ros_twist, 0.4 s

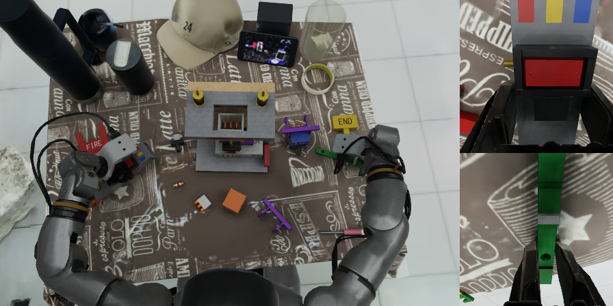R 317 -319 15, -7 -16 -99, 95 -32 -1, 14. L 300 272 38, 21 -28 -94, -79 -61 1, 44. Camera 103 1 873, 27 2 -96, 1 -100 -2

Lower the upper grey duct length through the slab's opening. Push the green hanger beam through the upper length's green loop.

right_twist: {linear: {x: 0.000, y: -0.002, z: 0.001}, angular: {x: 0.00, y: 0.00, z: -0.01}}
right_gripper: {position: 0.000}
left_twist: {linear: {x: 0.000, y: 0.000, z: 0.000}, angular: {x: 0.00, y: 0.00, z: -0.01}}
left_gripper: {position: 0.000}
